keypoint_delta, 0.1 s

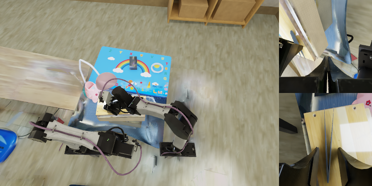R -163 884 357, -79 59 14, 17 0 98, 34. L -121 849 202, 14 86 48, -24 50 -83, 0. Camera 1086, 2 89 46, 100 -2 0

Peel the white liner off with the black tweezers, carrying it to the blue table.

R500500500501500504500500495 L500500500501499500501499500
